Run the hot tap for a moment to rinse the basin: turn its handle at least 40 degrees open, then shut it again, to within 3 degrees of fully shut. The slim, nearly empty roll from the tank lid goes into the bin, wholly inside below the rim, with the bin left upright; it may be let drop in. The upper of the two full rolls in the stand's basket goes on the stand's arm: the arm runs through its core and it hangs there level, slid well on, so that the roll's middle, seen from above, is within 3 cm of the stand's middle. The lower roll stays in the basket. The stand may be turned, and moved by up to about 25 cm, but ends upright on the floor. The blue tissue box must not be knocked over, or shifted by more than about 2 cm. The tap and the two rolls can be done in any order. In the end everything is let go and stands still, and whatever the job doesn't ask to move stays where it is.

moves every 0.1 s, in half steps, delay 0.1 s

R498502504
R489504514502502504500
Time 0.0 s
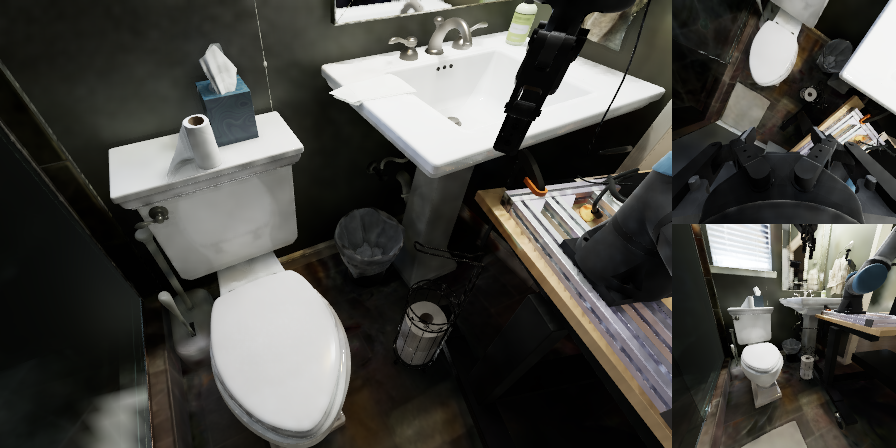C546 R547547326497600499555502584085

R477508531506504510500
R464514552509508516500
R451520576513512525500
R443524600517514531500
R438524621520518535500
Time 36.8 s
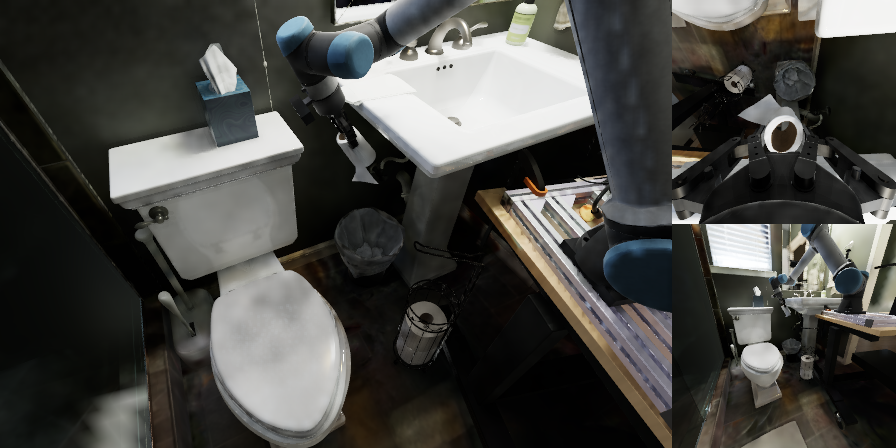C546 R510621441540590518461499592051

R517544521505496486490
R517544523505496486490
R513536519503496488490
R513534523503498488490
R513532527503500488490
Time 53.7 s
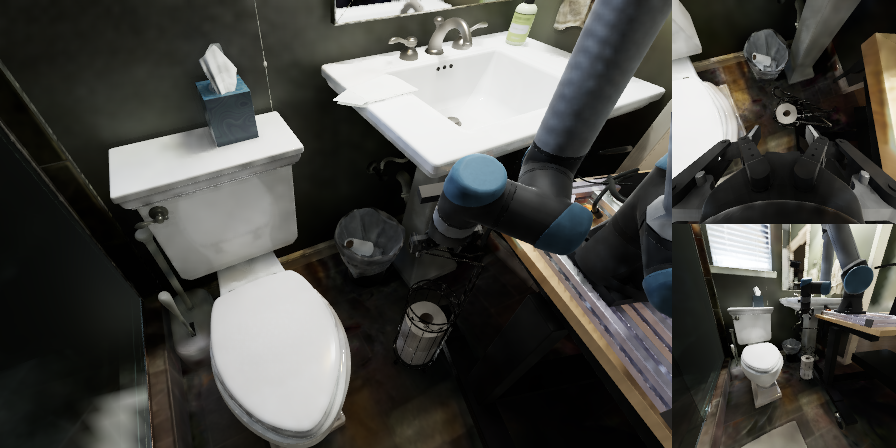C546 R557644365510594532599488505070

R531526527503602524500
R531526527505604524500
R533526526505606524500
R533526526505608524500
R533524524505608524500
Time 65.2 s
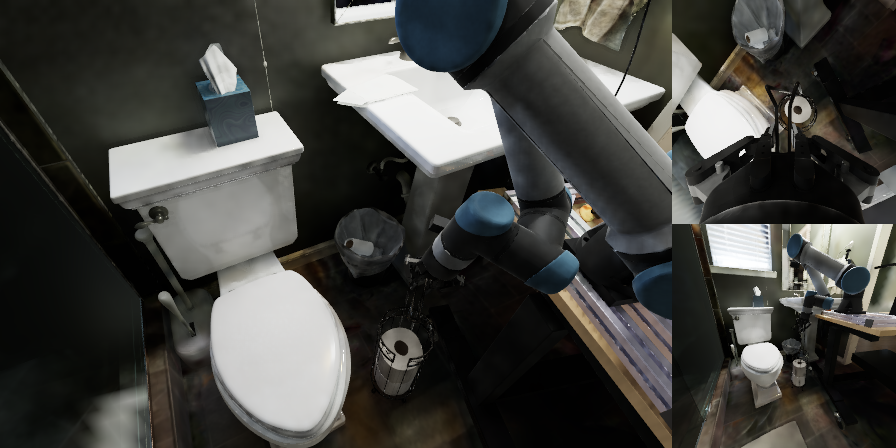C546 R549664355484597516594520473024

R473498477500438502490
R477498481500450502490
R479498483500454502490
R479496485500458502490
R479496485500460502490
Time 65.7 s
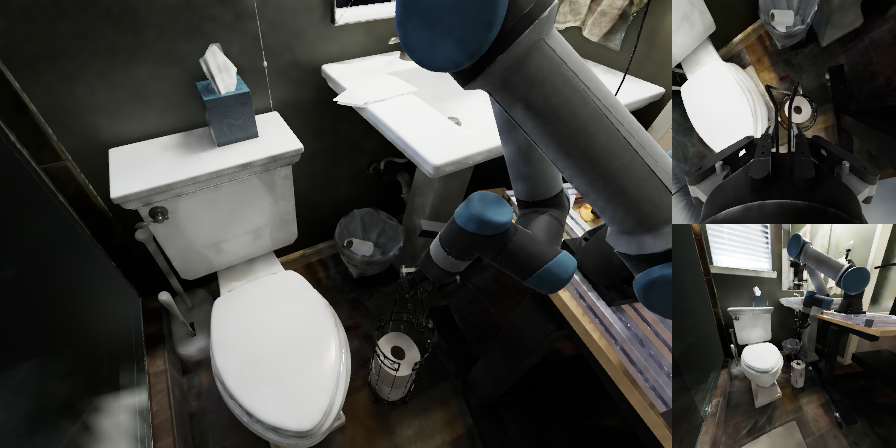C546 R546665351480597510598520501024

R482496489502468502490
R482496489502470502490
R484496491502472502490
R484496491500472500490
R484496491500472500490
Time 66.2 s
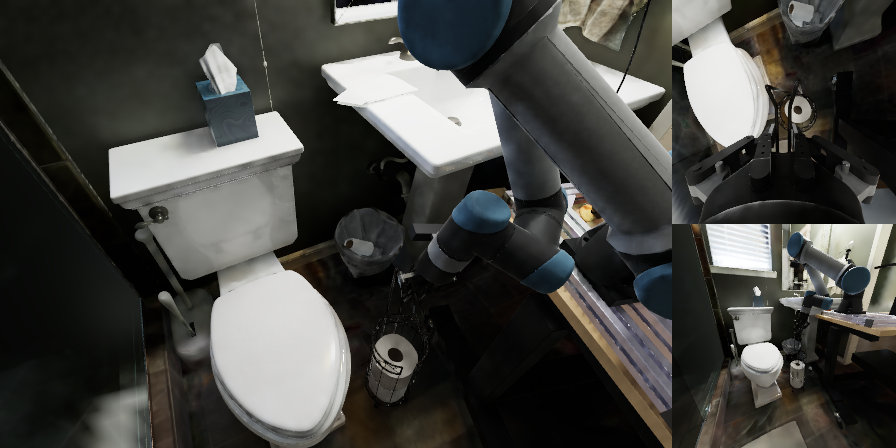C546 R544665349478597507596520518024

R486496491500476500490
R488498493500480502490
R488500493500484502490
R490502496500488502490
R492504496500492502490
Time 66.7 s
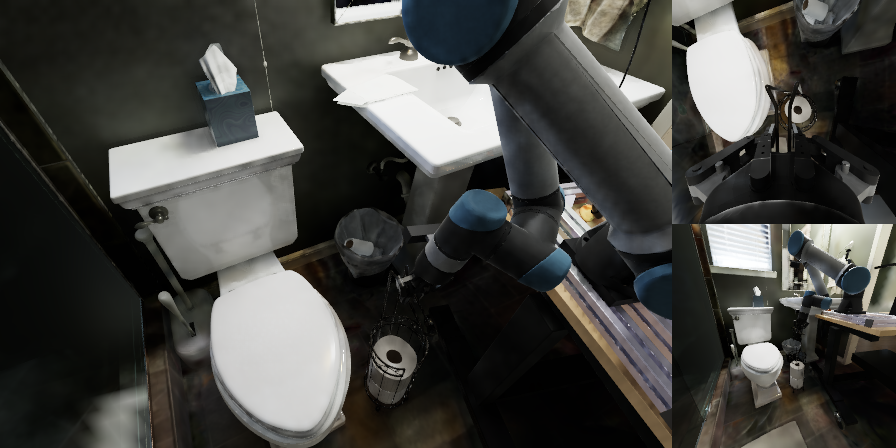C546 R542665348478597504593520530024

R494506498500492500490
R494506498500494500490
R494506498500494500490
R496506496
R496506496
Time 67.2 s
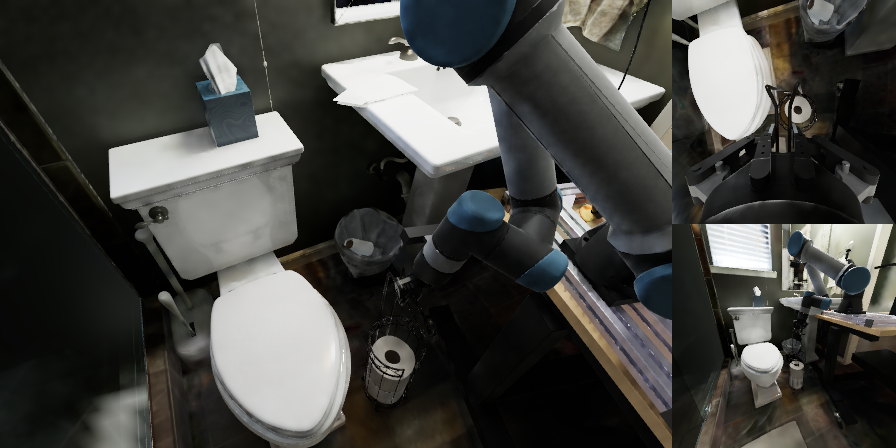C546 R541665348477597503592520533024

R498508496
R498508498
R498508498
R498508498
R498506498
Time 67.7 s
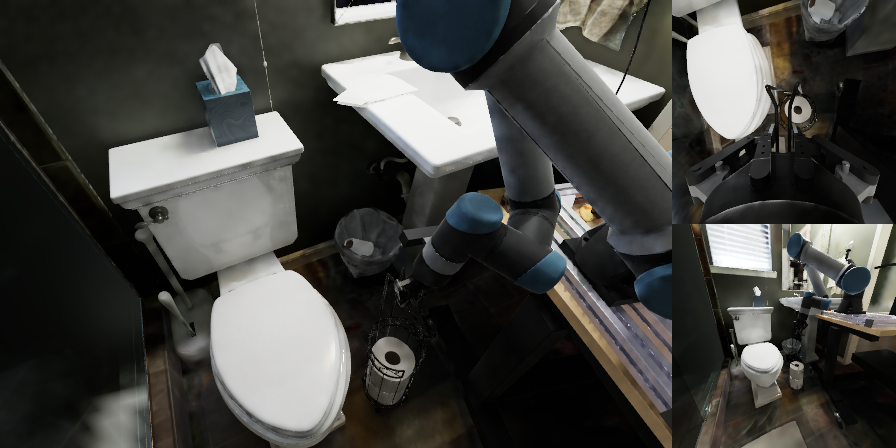C546 R541667348478597503592520534024

R498504498
R498502498
R496500500
hold
hold
hold
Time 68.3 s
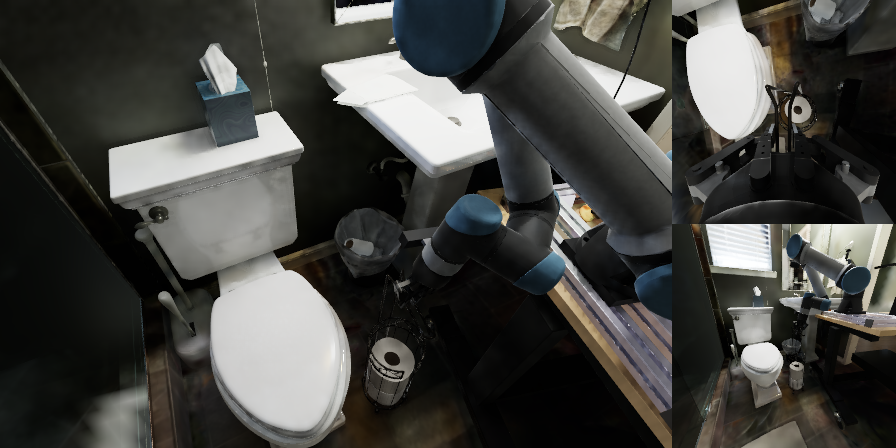C546 R541667347477597503592520534024

hold
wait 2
R500498500500500500514
R500498500500500500514
R500498500500500500514
R500498500500500500514
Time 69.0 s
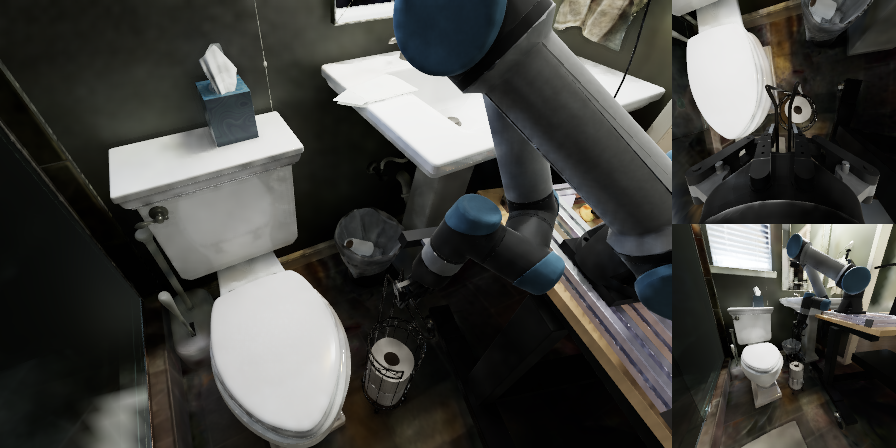C546 R541667347477597503592520534024

R502500500500500500514
hold
hold
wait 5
R504490498
R506476498
